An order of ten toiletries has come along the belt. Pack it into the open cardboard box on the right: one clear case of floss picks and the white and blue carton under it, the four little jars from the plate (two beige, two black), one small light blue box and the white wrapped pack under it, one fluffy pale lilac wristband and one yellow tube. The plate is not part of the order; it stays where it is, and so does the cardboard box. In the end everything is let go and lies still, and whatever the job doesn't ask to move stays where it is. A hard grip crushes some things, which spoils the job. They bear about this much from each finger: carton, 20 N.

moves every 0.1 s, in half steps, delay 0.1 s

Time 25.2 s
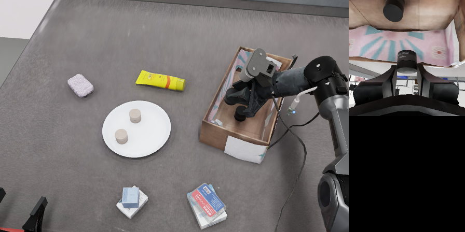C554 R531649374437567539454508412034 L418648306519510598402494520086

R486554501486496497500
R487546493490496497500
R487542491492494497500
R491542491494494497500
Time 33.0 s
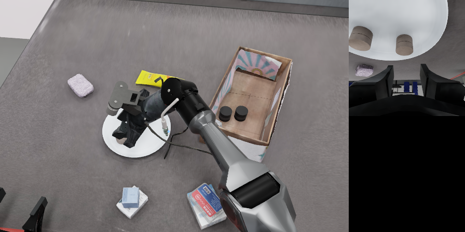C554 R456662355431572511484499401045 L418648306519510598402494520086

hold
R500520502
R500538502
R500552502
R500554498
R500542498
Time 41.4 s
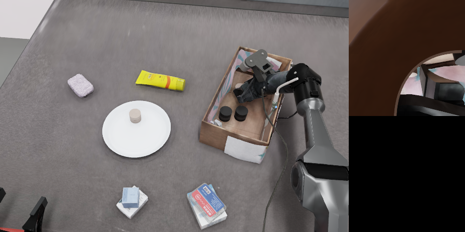C554 R545673400456572553422499437044 L418648306519510598402494520086

R494492501
R496494500
R498496500
hold
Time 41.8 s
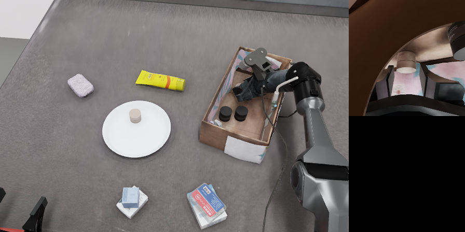C554 R544671400456572554423500437044 L418648306519510598402494520086

hold
hold
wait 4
R500474500
R500446498
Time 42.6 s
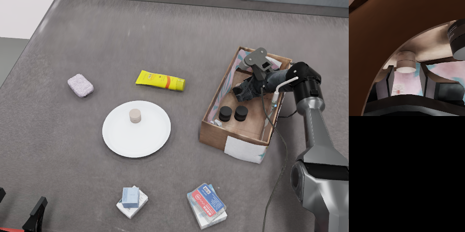C554 R544671400456572554423500437044 L418648306519510598402494520086

R497410492506500501500
R494394485508500501500
R484390478510500501500
R475378472510502501500
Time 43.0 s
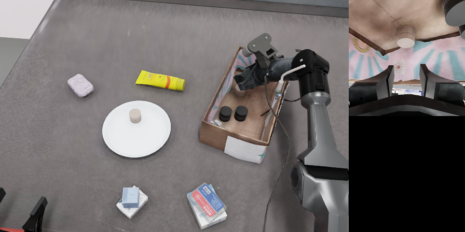C554 R543656400455568557423502437044 L418648306519510598402494520086

R458398464504504500500
R445428460496504500500
R435464457488504499500
R433490461484506500500
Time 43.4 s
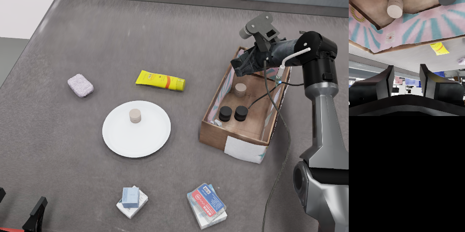C554 R535638395455566560422504437044 L418648306519510598402494520086

R432508463484506498500
R434516467486508497500
R435520475492508499504
R434522485498510498500
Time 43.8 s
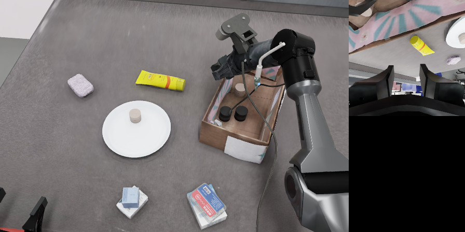C554 R522637387455571554422498438044 L418648306519510598402494520086

R435526491502510498500
R435530495502508498500
R433532497502508498505
R434534499502508498505
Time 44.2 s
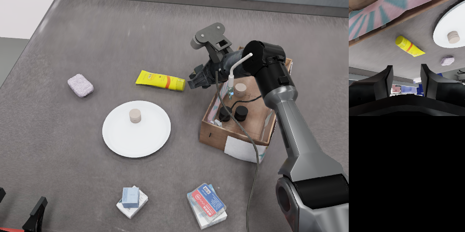C554 R508640383456572554421497439048 L418648306519510598402494520086

R434534501504508498500
R434534501504506498500
R436534503504506498505
R436534505504508498505
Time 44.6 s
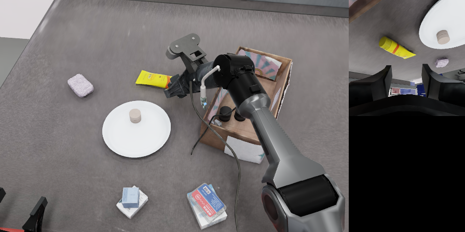C554 R495645380457572554420497440053 L418648306519510598402494520086

R436542507504508498500
R436552507504506496500
R436558507504506496500
R436558505504506496500
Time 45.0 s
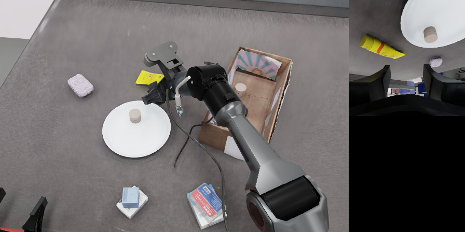C554 R483649377457572555419496442056 L418648306519510598402494520086

R463542510506506495500
R467538510505504493500
R471534511507504493500
R469532513508504495500
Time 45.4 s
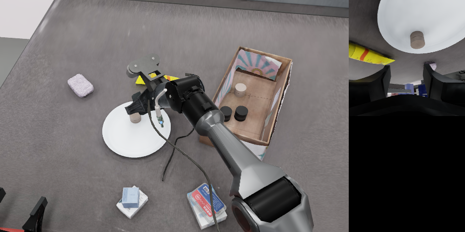C554 R474655374458573554418495443056 L418648306519510598402494520086

R480522516510502495500
R482516516510502495500
R484512516510502495500
R486512518510502497500
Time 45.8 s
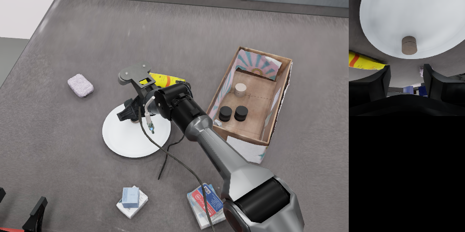C554 R469660373458574553418495443056 L418648306519510598402494520086

R488512517510502495500
R490510517512502495500
R492510519512502495500
R490510519512502495500
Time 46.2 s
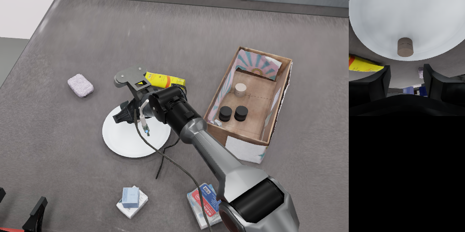C554 R466661372459574554418495444056 L418648306519510598402494520086

R492512517510502495500
R496508519510502495500
R500502520512500495500
R502498522512500497500
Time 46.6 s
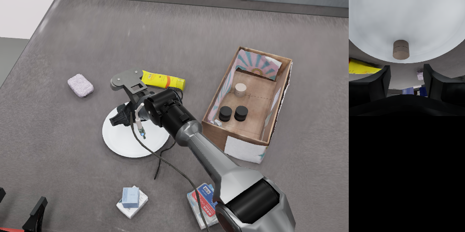C554 R464663371459574553417495444056 L418648306519510598402494520086

R504498522512500497500
R504498522512500495500
R506500521512500495500
R506502517510500495500
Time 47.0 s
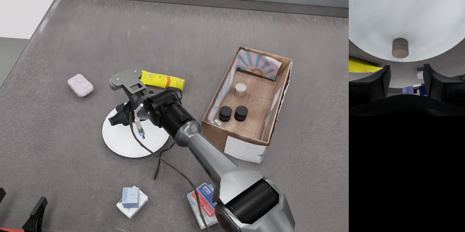C554 R464663372459573555417496444056 L418648306519510598402494520086

R503500514506500497500
R503498508
R502498504
hold
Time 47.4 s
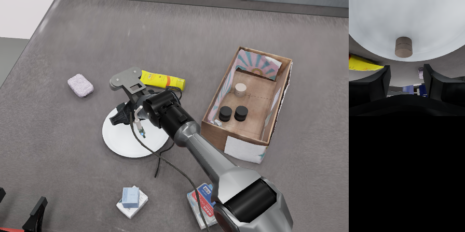C554 R464663374460572557418498443056 L418648306519510598402494520086

R502498502
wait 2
R504516504
R505536506
R505550506
R502556502
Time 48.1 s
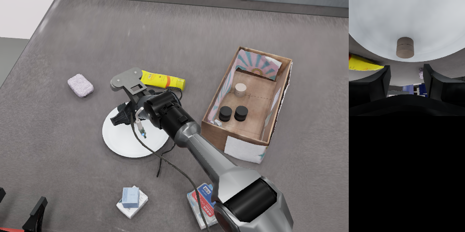C554 R465665375460571558418499443056 L418648306519510598402494520086

R500550500
R500538498
R500524498500502500495
R500514498500502500495
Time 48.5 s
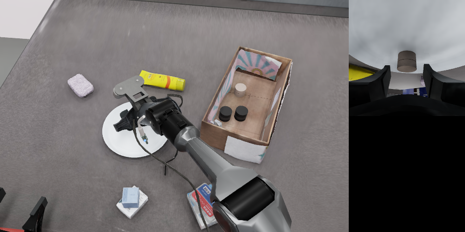C554 R465672375460571558418500443055 L418648306519510598402494520086

R500510496498502500491
R498508496498502500491
R497508494498500500491
R497508494496500500491
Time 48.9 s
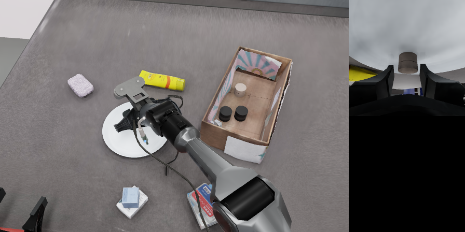C554 R465672375461571558417500444043 L418648306519510598402494520086

R497508494498500500491
R497506494498500500491
R498504496498500500492
R498504496498500500493
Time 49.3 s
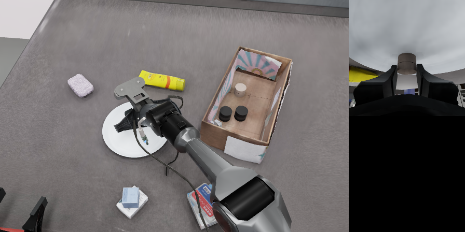C554 R466672375461571558417500444033 L418648306519510598402494520086

R500504498498500500495
R500504498498500500495
R502484498498500500505
R502464496
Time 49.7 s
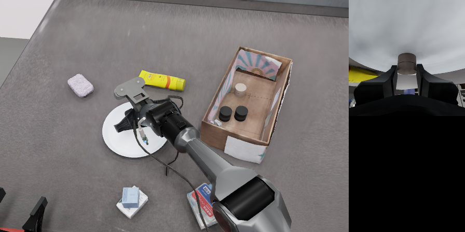C554 R466672375461571558417500444033 L418648306519510598402494520086

R508432495
R512402499
R530380501
R549370505
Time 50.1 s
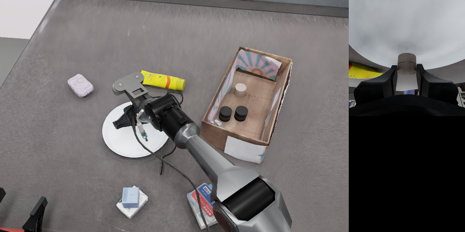C554 R466666374461574556417499444033 L418648306519510598402494520086

R563388507
R565410507504498502500
R545442505
R524464503
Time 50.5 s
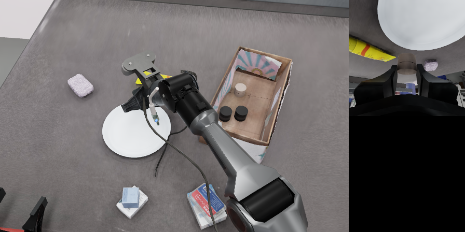C554 R474652375461573556417499444033 L418648306519510598402494520086

R508476501
R502478500
R504478502
R502478502
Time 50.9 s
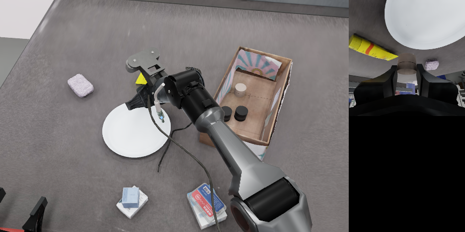C554 R476650376460573556418499443033 L418648306519510598402494520086

R504480502
R504484502
R504490502
R502496500
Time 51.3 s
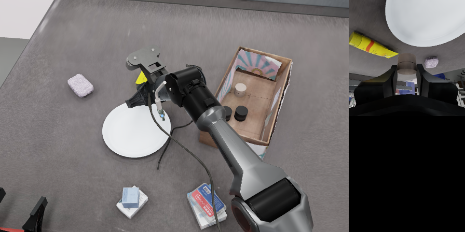C554 R476648376460572557418499443033 L418648306519510598402494520086

hold
hold
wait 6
R523496504
R547490505
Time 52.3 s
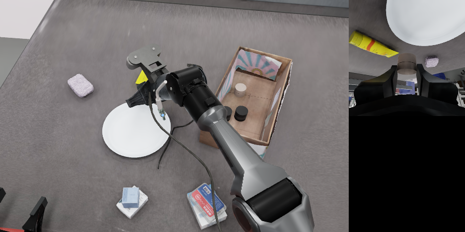C554 R476648376460572557418499443033 L418648306519510598402494520086

R571484507502498498500
R583478507
R583476505
R583478503
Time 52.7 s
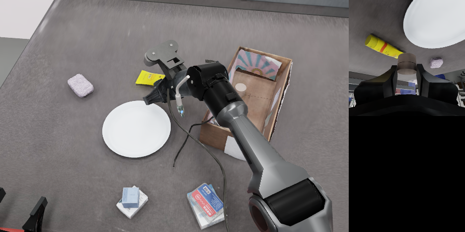C554 R488645376460573556418500442033 L418648306519510598402494520086

R581484505502496500500
R579486508
R579490508
R579496506
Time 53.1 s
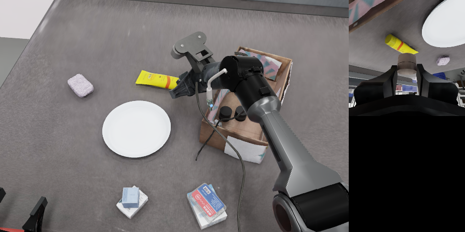C554 R502640377459571558419501442033 L418648306519510598402494520086

R579500506494496501500
R577502506494494501500
R575504508494494501500
R574504512494494501500
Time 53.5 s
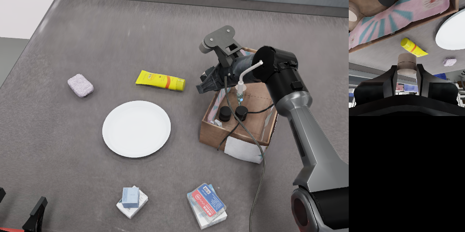C554 R517637379460571558419502441033 L418648306519510598402494520086

R572514516494494503500
R571528521492494503500
R561554524490494503500
R551570527490492505500
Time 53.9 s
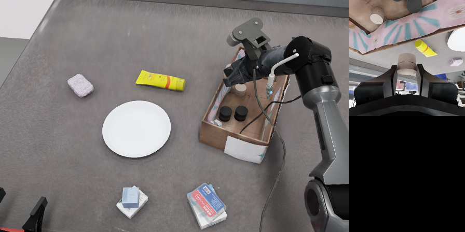C554 R532635383460570559420504440033 L418648306519510598402494520086

R531588525490492505500
R514596523493492507500
R500602520493494507500
R496604519493496507500
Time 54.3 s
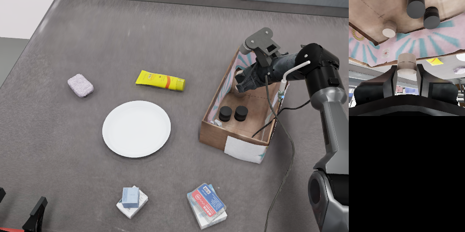C554 R539646387459572557422504438033 L418648306519510598402494520086

R493580511493498507500
R492572505493498509500
R490566501495498509500
R490566501495498509500
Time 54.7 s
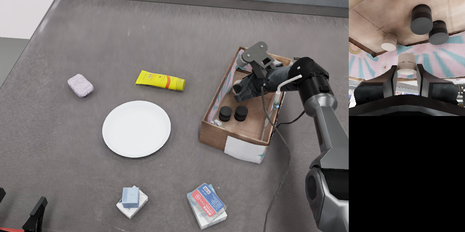C554 R540657388459572556422504437033 L418648306519510598402494520086

R490558501493498509500
R490554499493498509500
R489548495493498509500
R489546495493498509500
